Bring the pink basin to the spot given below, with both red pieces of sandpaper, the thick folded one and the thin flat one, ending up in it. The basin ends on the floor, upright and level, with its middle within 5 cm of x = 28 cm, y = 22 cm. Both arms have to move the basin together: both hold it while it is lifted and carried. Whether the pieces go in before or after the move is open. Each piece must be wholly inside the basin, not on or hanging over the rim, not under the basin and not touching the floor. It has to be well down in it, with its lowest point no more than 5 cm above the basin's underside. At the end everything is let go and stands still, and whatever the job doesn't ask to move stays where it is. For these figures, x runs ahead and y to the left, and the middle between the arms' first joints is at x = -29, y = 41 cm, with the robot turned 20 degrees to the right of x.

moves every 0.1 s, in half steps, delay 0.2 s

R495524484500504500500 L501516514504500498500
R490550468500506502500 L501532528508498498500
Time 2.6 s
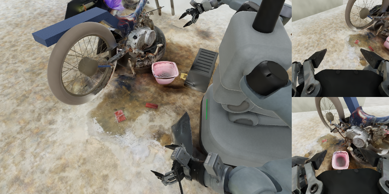C553 R551659531420559489486500599102e688626494 L499655303429557542553503585101e641625285

R489560452500506502500e519484471 L502540538512498495500e506480500
R492536466e515464487 L501524526508500498500e504462494
R496542464498502500500 L505532524506502496492
R492554464500506502500 L502538530508500496492
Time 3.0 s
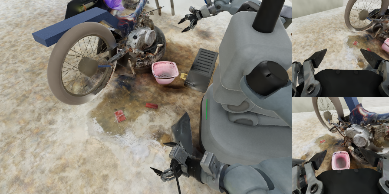C553 R549667526419558494491499600101e690626489 L499660308429556544551498586101e642624285

R491564452498508502500e509494482 L502542538510500495494
R492534466e506482496 L501522526506500498500e498476492
R496540464496502500500 L501522526508500498500e495470490
R492552464500506500500 L504538530508500496500
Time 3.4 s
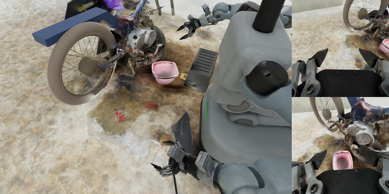C553 R548676520418557497496498600101e692624486 L499667313431555546551492586094e642622284

R489562452498506500500 L504544538510500495500
R492534466 L501524526508500498500
R492536468498504502500 L501522526508500498492e492492492
R488548467500508504500 L500532530508498498492e489494491
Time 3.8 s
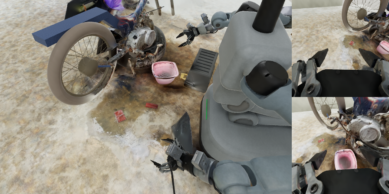C553 R546686513418557500499498600101e692625485 L499674318432554549550486586094e641620283

R487558451496508504500 L504544536510500495494
R492536466 L503526526508500498500
R490536466498502500500 L501526522508500498500
R486548467500506500500 L499532528510498495500
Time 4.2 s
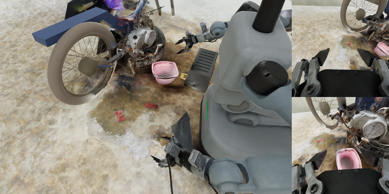C553 R545696507417555504504498600101e692629483 L499680324432553551549481585087e639620282

R486558455498508500500 L500540534510498495500
R492536470 L499524522506500498500
R488534469 L501526522508500498492
R484546467500506498500 L499534528510498497492
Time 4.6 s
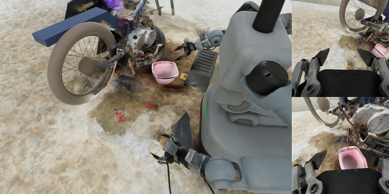C553 R543705501417556508508498600101e690634481 L500686329433551554548475584087e637622281

R482558455498508498500 L502542534510498495494
R477556451496506496500 L500542534510498495494
R477556451496506494500 L500542536512498495500
R476552453498504496500 L500542534512500495500
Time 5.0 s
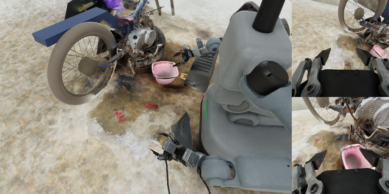C553 R540714494418557511512498599101e687642480 L500693335433549556546469583079e635626280

R473552451498504494494 L500542534512500495495
R472554453497506490494 L500542532510498495500
R469550452498504492500 L502542534510498495500
R467548452498504492494 L500540534512498495495
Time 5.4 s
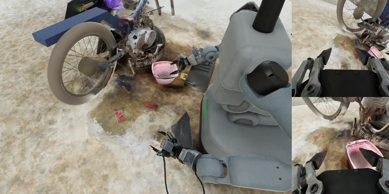C553 R536725485422561514516498599099e682653476 L500702342435547559545461580073e631630279

R467550452495504488495 L500542534512498495500
R463546452495504488500 L500542534510498497500
R462542454497504488494e444556493 L500542534510498497495
R461544452497502486495e436554501 L500542532510498495500
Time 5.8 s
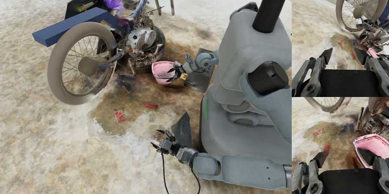C553 R531735477427567515519498598092e675663472 L500709348435544562543454578068e628636280

R459544450497500486500 L500542532510498495500
R472524467498502492500 L499526518506498498500
R474524467495502490494e452530509 L499526520506498498500
R470538464497502484494e433538516 L497534528510498497500
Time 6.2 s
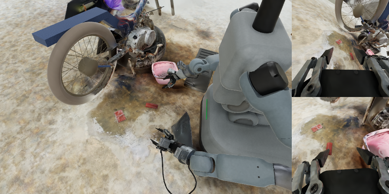C553 R523744467435574516521498598087e661675469 L500718355435542564541448575064e625644282

R458540454497500484500 L500542534512498495500
R470524468498500492500 L501526520506500498500
R471524474502500492495 L499524520506500498492
R470538462497502486495e412524539 L499532528508498498492
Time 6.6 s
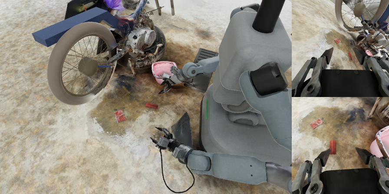C553 R518751460443581514523499597082e648682473 L500724360436539566539443572064e624650285

R460536454497500486500e402524537 L502538532510498495494
R469522476501500490500 L501526522508500498500
R475520477500500492495 L499522516506500498495
R481524477498500492495e450508505 L499522516506498498500
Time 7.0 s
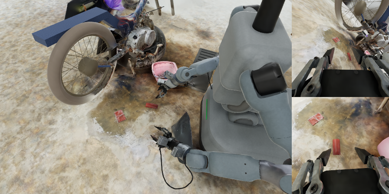C553 R513757454450586514525498597077e635685479 L501730365436537567537439570057e622654288

R481520479498500492500e450506511 L501520516
R483514485500500494500 L501516514504500500500
R485512489500500496500 L499510510
R491512486500500496500e465498518 L498510508502500498500
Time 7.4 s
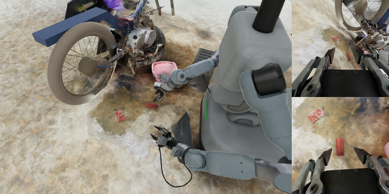C553 R509762449456589513525498597073e625688479 L500734368436536568536435567052e621659291

R493510490e462496530 L498508508
R490506497502500498500 L500506508502498500500
R494506494 L500508506502498500500
R494506492500500496500e467494524 L500508504
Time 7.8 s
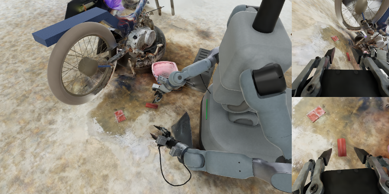C553 R507764446458590513525498597073e619688481 L500736370436535569536434566052e621660292

R494506492e462490534 L498506504502500500500
R488502501 L500504506
R496502498 L500504504
Re490496509
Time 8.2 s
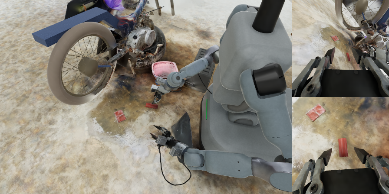C553 R506765445460591513525497597073e614687484 L500737371436535569535434566052e621661293

Re492496508
hold
hold
hold
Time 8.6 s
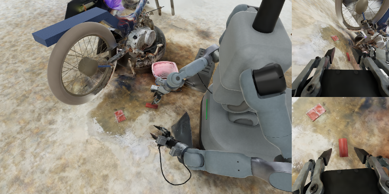C553 R506765445460591513525497597073e612686486 L500737371436534569535433566052e620662293

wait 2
R498530502
R496560504498498498500
R500554504e473492521
R498554508e469490522
R492562508
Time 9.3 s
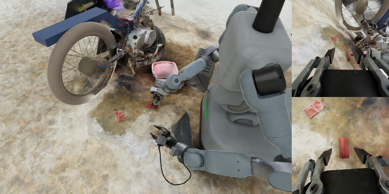C553 R506772445460591512525498597073e611686486 L500737371436534569535433566052e620662293

R500554508
R502536502
R498528498e482496505
R500522498e481494511
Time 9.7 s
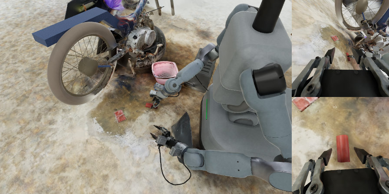C553 R505782446461591512525498597073e606685488 L500737371436534569535433566052e620662293

R500514502
R500506502500498500460
R500502500500498500460
R500500500500498500460
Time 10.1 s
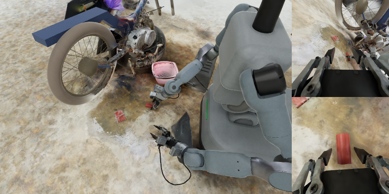C553 R505786446461591512524498597067e604685489 L500737371436534569535433566052e620662293

R500500500500500500460
R498500500500500500460
R498500500500500500460
R500500500500500500460
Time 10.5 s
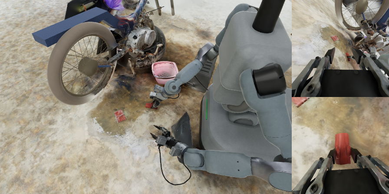C553 R505786446461591512524498597042e604685489 L500737371436534569535433566052e620662293

R500484500
R500466500
R498456498
R500456496
R502474496e497492516
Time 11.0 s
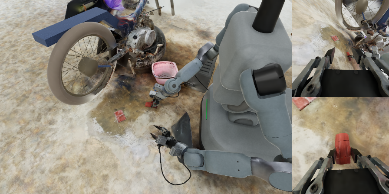C553 R504782446461591512524497597042e604684490 L500737371436534569535433566052e620662293

R502490498e495494512
hold
hold
hold
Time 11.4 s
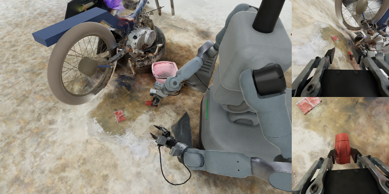C553 R505778446461591512524498597042e604683493 L500737371436534569535433566052e620662293

hold
R521486517
R540472534500502500490
R552468543500504500490
R535476522
R535476522498502500490e520476539
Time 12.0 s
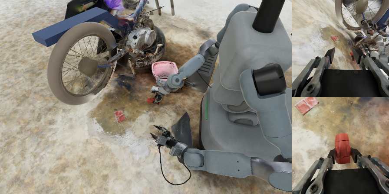C553 R510774451461591513525497597042e608681497 L500737371436534569535433566052e620662293

R544470532498504500490e526468547
R548466546
R533476522
R535476522500502498490
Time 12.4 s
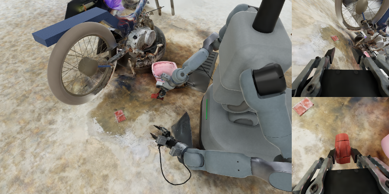C553 R516769457461591513527497596042e614676505 L500737371436534569535433566052e620662293

R544470532
R550466543500504500490
R533478526
R535478522
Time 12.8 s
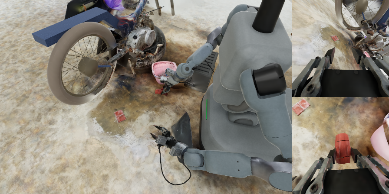C553 R525762465462591514528497596042e621669513 L500737371436534569535433566052e620662293

R544470532500504500490
R552466541
R535478522
R530480528498502498490
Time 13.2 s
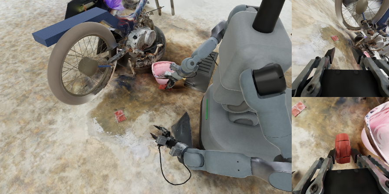C553 R533757472462591515531497595042e627661519 L500737371436534569535433566052e620662293

R534476542
R533476552500502500490
R527482553
R519486559500502500490
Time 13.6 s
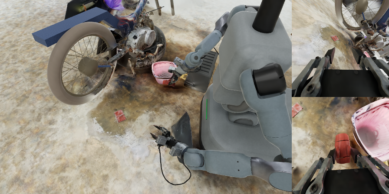C553 R539753478462591515532497595042e632652525 L500737371436534569535433566052e620662293

R513490555e515456517
R505498556e513464513
R501504564500502498490
R500504568
